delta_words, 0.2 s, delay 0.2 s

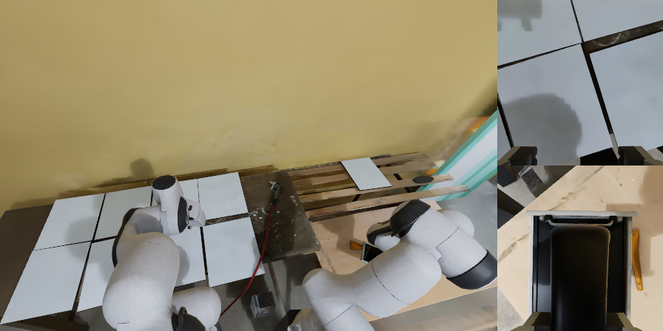R 690 1062 405, 1 100 -1, 44 0 90, 30. L -242 826 420, 0 100 0, 100 0 -7, 55. Camera 1088, 2 74 67, 100 -3 0

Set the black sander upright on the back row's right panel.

R left 4 up 6 away 1 tipleft 1 close 30 L right 1 up 3 away 3 tipaway 0 open 1
